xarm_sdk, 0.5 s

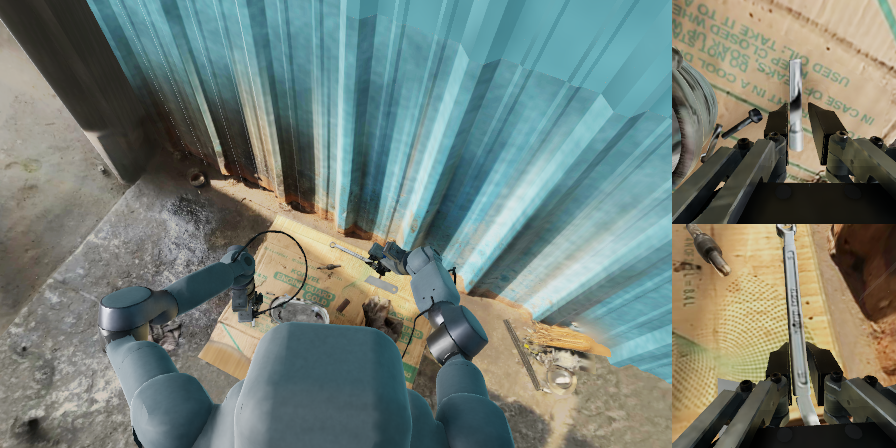R 606 -93 26, 33 49 -81, 90 -42 11, 15. L 391 272 31, -14 -2 -99, -15 99 0, 17. Camera -16 -6 1479, 46 2 -89, 7 -100 1
right.set_servo_cartesian([605.8, -92.7, 26.2, 172.0, -35.4, 69.8])
right.set_gripper_position(123)
left.set_servo_cartesian([390.8, 272.2, 31.3, -179.9, -7.9, -171.6])
left.set_gripper_position(146)

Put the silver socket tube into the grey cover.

right.set_servo_cartesian([606.1, -91.4, 25.9, 171.9, -35.4, 69.7])
right.set_gripper_position(242)
left.set_servo_cartesian([391.0, 271.0, 31.0, -179.9, -7.8, -171.5])
left.set_gripper_position(0)
